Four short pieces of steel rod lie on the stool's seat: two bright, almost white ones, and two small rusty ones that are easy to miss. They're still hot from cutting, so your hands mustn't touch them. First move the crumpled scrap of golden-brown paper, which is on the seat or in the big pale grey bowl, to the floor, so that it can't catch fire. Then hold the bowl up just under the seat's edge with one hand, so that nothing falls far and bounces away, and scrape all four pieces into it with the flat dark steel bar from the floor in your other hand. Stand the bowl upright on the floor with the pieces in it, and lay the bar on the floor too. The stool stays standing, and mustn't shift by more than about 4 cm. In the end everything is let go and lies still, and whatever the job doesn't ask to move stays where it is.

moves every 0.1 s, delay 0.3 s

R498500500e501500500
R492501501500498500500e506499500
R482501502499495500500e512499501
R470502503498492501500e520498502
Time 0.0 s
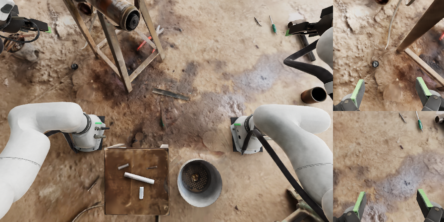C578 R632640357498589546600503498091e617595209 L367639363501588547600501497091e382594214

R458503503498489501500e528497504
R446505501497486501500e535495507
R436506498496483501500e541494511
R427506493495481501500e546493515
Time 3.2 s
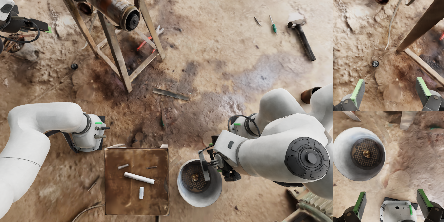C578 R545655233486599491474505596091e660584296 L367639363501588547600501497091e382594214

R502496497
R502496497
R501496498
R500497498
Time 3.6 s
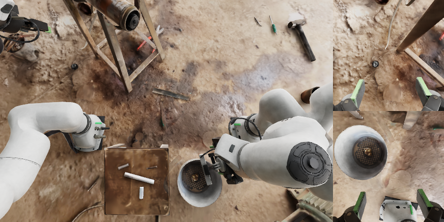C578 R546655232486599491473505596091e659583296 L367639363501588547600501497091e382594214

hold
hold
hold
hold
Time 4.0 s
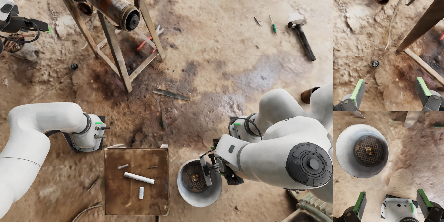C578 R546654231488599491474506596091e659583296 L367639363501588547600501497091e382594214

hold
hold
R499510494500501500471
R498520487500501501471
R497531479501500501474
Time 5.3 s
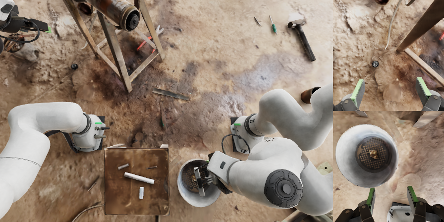C578 R544671219488599494475503597062e647575288 L367639363501588547600501497091e382594214

R497540469
R498530477
R498527480
R498523482
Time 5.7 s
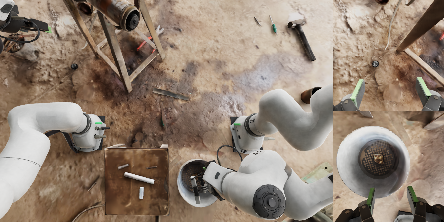C578 R543681211487599495475502597062e639571282 L367639363501588547600501497091e382594214

R498521482
R498518483
R498516485
R497513487
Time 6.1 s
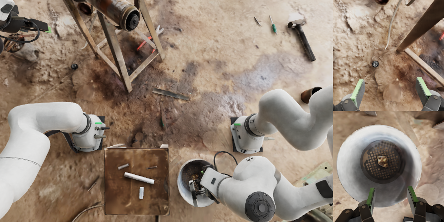C578 R543690206488599495475502597062e631568275 L367639363501588547600501497091e382594214

R497511489
R497510490
R497509491
R497509491
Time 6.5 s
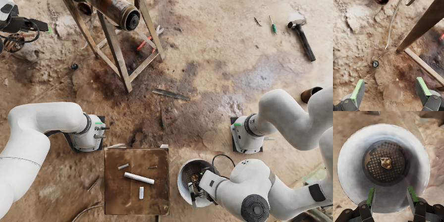C578 R543694203488599495476502597062e626568272 L367639363501588547600501497091e382594214

R497507492
R497505493
R497503495
R497501496
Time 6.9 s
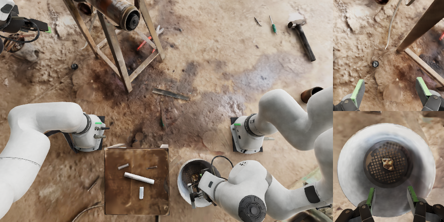C578 R543697202488599495476503597062e624567270 L367639363501588547600501497091e382594214

R497500497
R497499497499499503500
R497499497499499503500
R498500498
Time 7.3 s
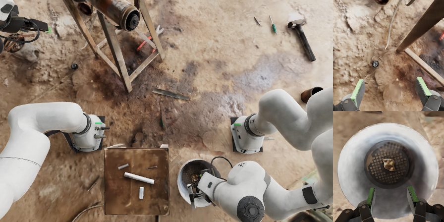C578 R543697201489599495476503597062e623567269 L367639363501588547600501497091e382594214

hold
hold
R501501502
R501501502
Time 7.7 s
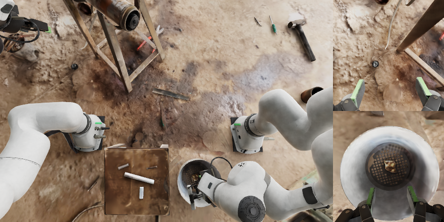C578 R542697200487599493475503597062e622567269 L367639363501588547600501497091e382594214

R501501502
hold
hold
hold
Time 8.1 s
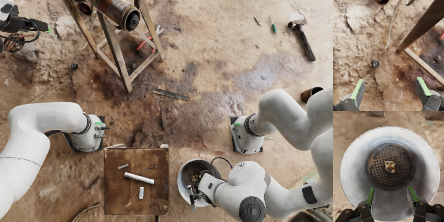C578 R542697200486599494475503597062e622567269 L367639363501588547600501497091e382594214

hold
R499510500
R497522499501500500500
R496535498
R495544497502500499500
R493548496503500499500
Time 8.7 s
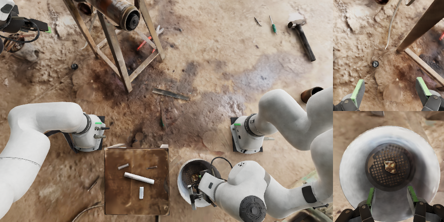C578 R542698200486599493475503597062e621567268 L367639363501588547600501497091e382594214

R492550496503501499500
R492547494
R491544492502501499500
R490539491
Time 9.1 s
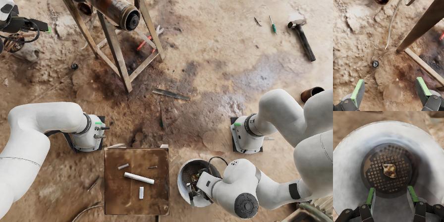C578 R541711201484599496474500597062e611568262 L367639363501588547600501497091e382594214

R489536491
R488532493
R487529495501501499500
R488524496
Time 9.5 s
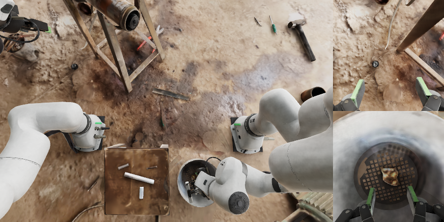C578 R541722199484599498474498597062e599571255 L367639363501588547600501497091e382594214

R490520495
R492513495
R492508495
R493504496
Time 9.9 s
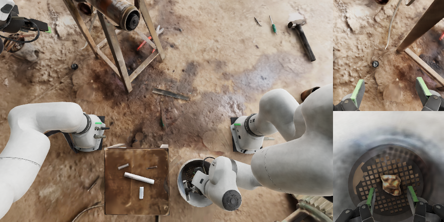C578 R540730199485599498475498597062e591574251 L367639363501588547600501497091e382594214

R493503497
R493502498500501501460
R493502498500501500460
R494502498500501500460
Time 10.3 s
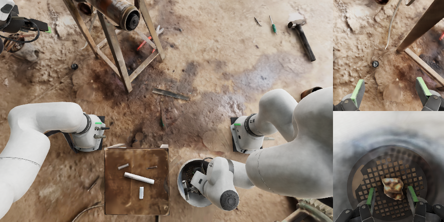C578 R540731199486599498475498597062e588576249 L367639363501588547600501497091e382594214

R496502498500500500460
R498501500500500500464
R500502502501500500472
R501502501501500499474
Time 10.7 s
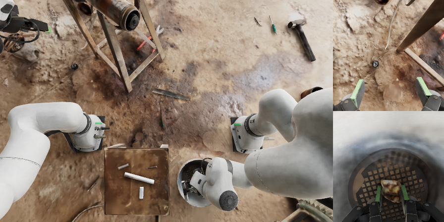C578 R538731198485599498475498597033e588576249 L367639363501588547600501497091e382594214

R501501501501500499474
R501501501501500499474
R501501501
R501501501
R501501501
R501501501
R502494502
R503486502
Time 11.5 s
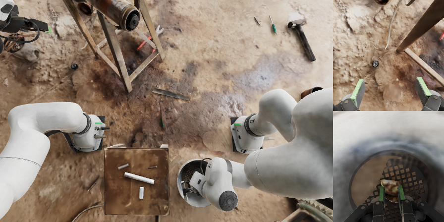C578 R538731198485599498475498597027e588576249 L367639363501588547600501497091e382594214

R505474502
R507462502
R507449504
R508439508500499503490
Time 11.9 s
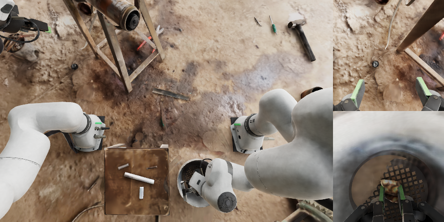C578 R538731197487599499476498597027e589575249 L367639363501588547600501497091e382594214

R510434512500499504490
R511432515500499504490
R512433515500498504490
R513434514500498504490
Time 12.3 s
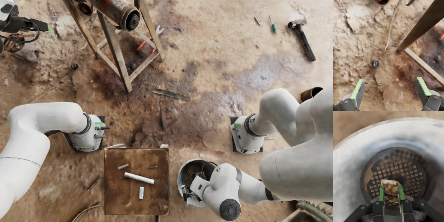C578 R539721195489599499477499597027e597572253 L367639363501588547600501497091e382594214

R511451512500499504490
R509468511500499503490
R506483511
R504491510
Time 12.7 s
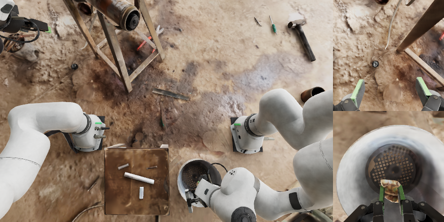C578 R541702196487599499476498597027e614568262 L367639363501588547600501497091e382594214

R503494508
R502493507
R502493506
R501493505
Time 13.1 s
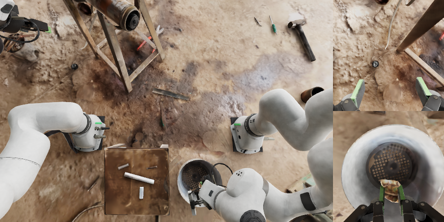C578 R543700197487599500475497597027e619567265 L367639363501588547600501497091e382594214

R501495503
R501497501
hold
hold
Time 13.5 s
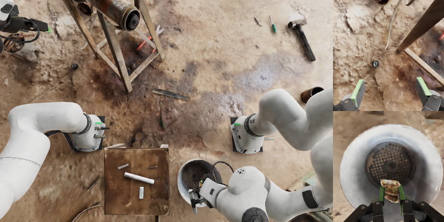C578 R543698198486599499475497597027e621567266 L367639363501588547600501497091e382594214

R499502499
R499502499
R499502499
R499502499
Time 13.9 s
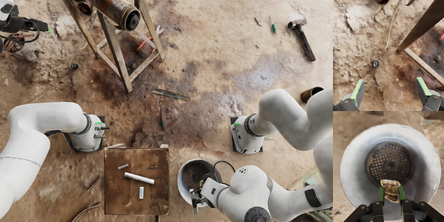C578 R543698199485599499475497597027e622567267 L367639363501588547600501497091e382594214

R499502499
R499502499
R499502499
R497496509
R495489520500500497490
R493486532500500497490
R493483540500500497490
R494484544
R496486547500501499490
R497490549
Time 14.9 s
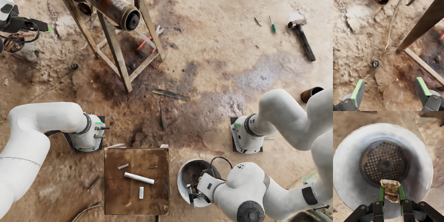C578 R541697204489599499475498597027e623567269 L367639363501588547600501497091e382594214

R498493550500501499490
R498496551500501499490
R498499551500502499490
R498503550500502499490
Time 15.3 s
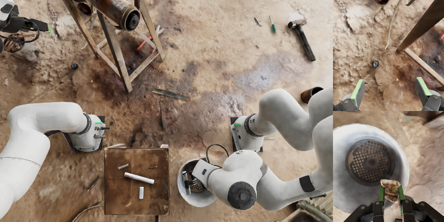C578 R539694219493600500476498597027e628568275 L367639363501588547600501497091e382594214

R499507549501503499490
R498512548501503499490
R498515547502503499490
R496519545502503499490
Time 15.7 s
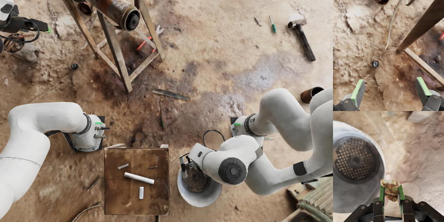C578 R538695231496600499478500598027e630568277 L367639363501588547600501497091e382594214

R493524543502503499490
R489528541502503500490
R487532540502503501490
R485534539502502502490
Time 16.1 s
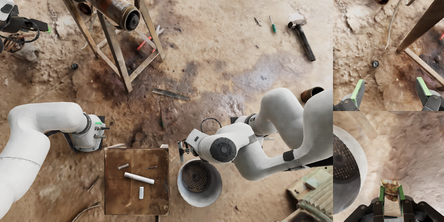C578 R539701245501600498483502599027e629568278 L367639363501588547600501497091e382594214

R484534539502501502490
R482533539503500502490
R481532539503500502490
R479531539503499502490
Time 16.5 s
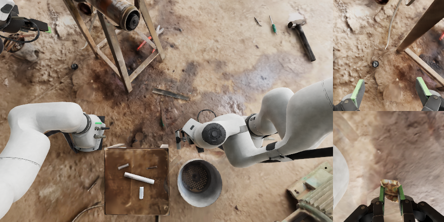C578 R536709255502600498487502599027e621567276 L367639363501588547600501497091e382594214

R478528537502499502490
R481522529502499502490
R483522521
R486521514
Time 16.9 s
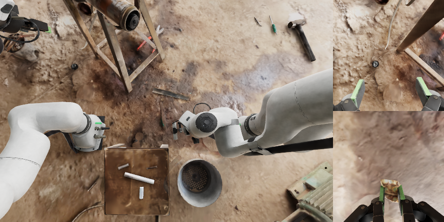C578 R533718266502600499487502599027e610568274 L367639363501588547600501497091e382594214

R487520510
R489518508
R490516506
R490513504
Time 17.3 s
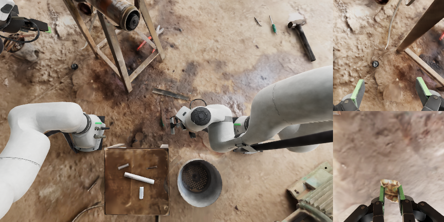C578 R531724271502600499487501599027e601569272 L367639363501588547600501497091e382594214

R491512502
R491511500
R492511498
R492510497
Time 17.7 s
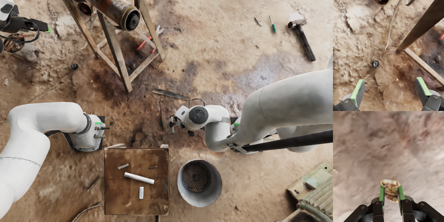C578 R530728272502600499487501599027e596570270 L367639363501588547600501497091e382594214

R492507497
R492505498
R492502498501499503526
R492501498501499503526
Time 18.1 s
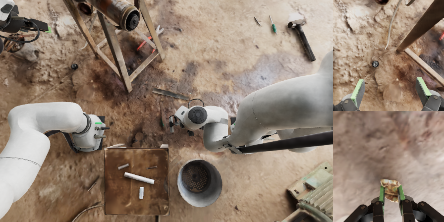C578 R530731273502600499487501599027e592571269 L367639363501588547600501497091e382594214

R492501497501499503526
R492500497501499503517
R494501498501500502507
R497501499
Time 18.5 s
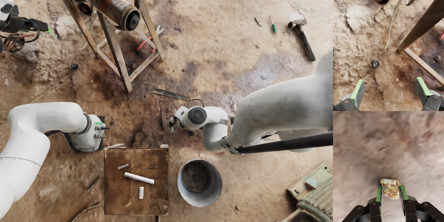C578 R530731273502600500487501599040e591572268 L367639363501588547600501497091e382594214

hold
hold
hold
hold
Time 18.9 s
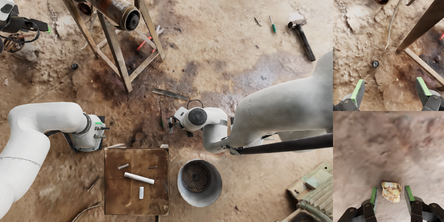C578 R528731272500600500486500599053e590572268 L367639363501588547600501497091e382594214

hold
hold
hold
hold
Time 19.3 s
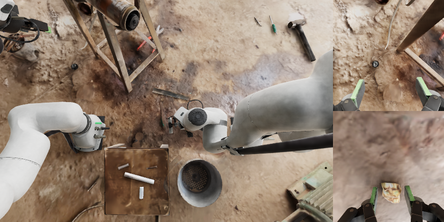C578 R528731272500600500487500599053e590572268 L367639363501588547600501497091e382594214

hold
hold
L509500497497504500479
L518501494493509500479
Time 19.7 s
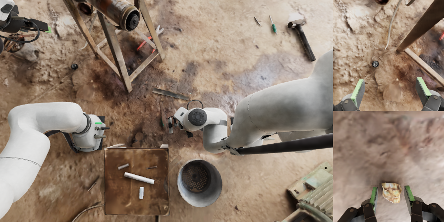C578 R528731272500600501487499599053e590572268 L367639363501588547600501497091e381594214

R500490500 L532500488490515501483
R500480500 L542497484488520501494
R502471497499499500500 L547494481488523502500
R505465493498498499500 L547494479489524502500
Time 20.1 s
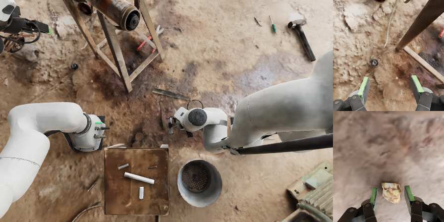C578 R528731272500600501487499599053e590572268 L369640361502590544600501493073e380594214

R509462485498495499500 L546495476490525502500
R513462478498493499500 L544496473490526502500
R516466474498492499500 L543497471491526502500
R519470472498491498500 L542497469492526502500
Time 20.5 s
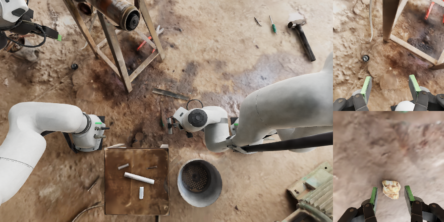C578 R527725271499600502484498599053e597570270 L383640354508594532595502469070e373594214

R520474472498491498500 L542498467492526503500
R520476473499491498500 L541499466493527503500
R520477473499491498500 L541500465494527504500
R520477473499491499500 L540502465494526504500
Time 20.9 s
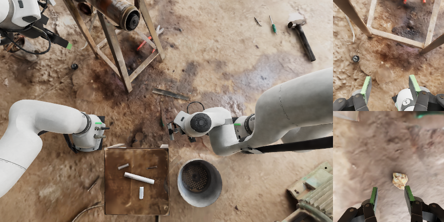C578 R529717264500600501476499597053e607568273 L395640346511597521585502447070e366594215

R519476472499490499500 L540504465494526504500
R519475472499489499500 L539506466495525504500
R520475472499488498500 L539509467495525504500
R520474472499487498500 L539512468495524504500
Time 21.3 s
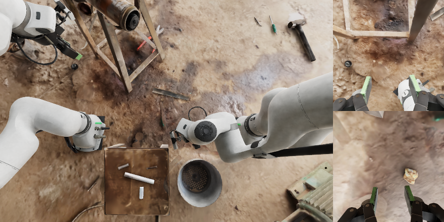C578 R531712256500600501467499594053e615567274 L407642337511599513568502427070e359594217

R519474472499486498500 L539516469495524505500
R517474472499486498500 L539519471495523505500
R516476472499485498500 L539521473495522506500
R515477472499485498500 L540523476495521506500
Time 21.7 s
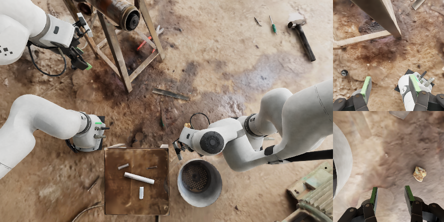C578 R535706247501600501457499590053e621567277 L418645328509599508550502413070e354594220

R514479473499486497500 L541524479496520505500
R513482473499487497500 L542526482496519505500
R513485472498488496500 L543528485497518505500
R514488471498489496500 L543529486497517505500
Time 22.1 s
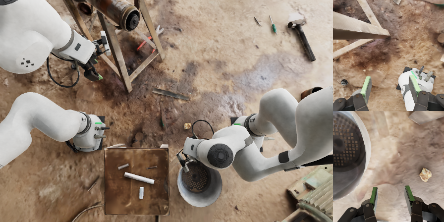C578 R537701240500600502447498585053e625568278 L428650321504600504533502406070e352591224

R515490470498491496500 L544530488497516504500
R516492469498492496500 L544530489497516504500
R516493469498493496500 L544530491497515503500
R516495469498494496500 L545530492497514501500
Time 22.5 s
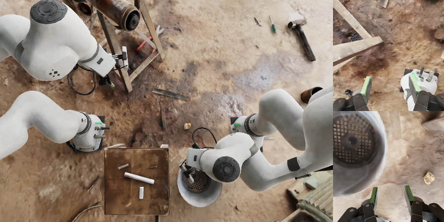C578 R540697231500600503438498579053e626568279 L440659316499600502515502401070e354584232

R515496469499495496500 L546530493497513500500
R515498468499496496500 L546530494497512500500
R515499468499497496500 L546530495497511500500
R515500468499498496500 L547530496497510500500
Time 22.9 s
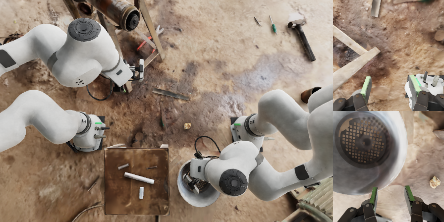C578 R543696223500600502433498575053e626568278 L451668314497600503502503400070e360578241

R515500468500498496500 L547531498497510500500
R515501467500498496500 L547532499497509501500
R515501467500498496500 L546533501497509501500
R515501467499499496500 L545534503497508501500
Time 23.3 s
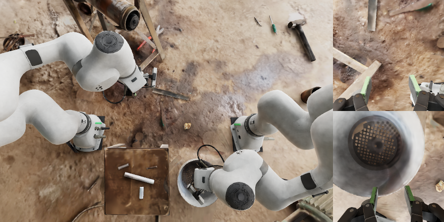C578 R546695215500600502431498572053e625568277 L463677313497600503493503400070e369572250

R514501467499499496500 L544534507498507501500
R514501467499499496500 L544534510499506501500
R514502467499499496500 L544535512499505501500
R514502467499499496500 L544535512499504502500
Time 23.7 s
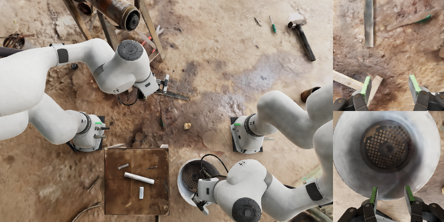C578 R549696206500600502429498571053e622567274 L474687312498600501485501401070e381569261

R514503467499499496500 L544536512499503501500
R514503467499499496500 L545536512
R514503466499499497500 L545537512499501501500
R514503467499499497500 L543536513
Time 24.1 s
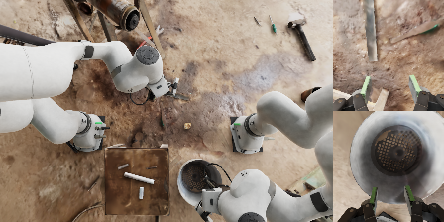C578 R552696199500600502428499569053e620567271 L483695315497600502480501402070e392569272

R511503474499499497500 L534527510499501500500
R510503478499499497500 L531524510
R508504481499500497500 L527521511
R508503482499500497500 L525519511
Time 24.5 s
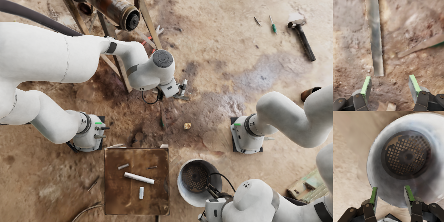C578 R555696190500600503426498568053e617567267 L494706318496600501477500403070e404572286

R508503483499500497500 L522517511
R508503484499500497500 L519516510500500500500
R507503485498500497500 L516514509
R507503487498500497500 L514512508
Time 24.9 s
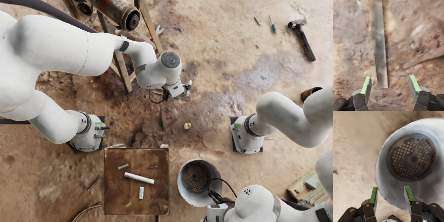C578 R556697187501600503426498567053e616567264 L500711320497600500477499403070e410576293

R507503488498500497500 L513511507501501500500
R507502488499500497500 L512510507
R507502488499500497500 L512510506
R507502488 L511510506
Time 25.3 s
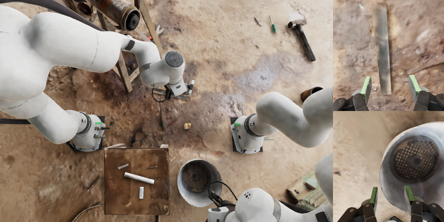C578 R557698184501600503425499566053e615567263 L503715321497600499476498403070e413579297

R507502490 L509507505
R506501492 L508505505
R505501493 L507503504
R505500494 L506502504
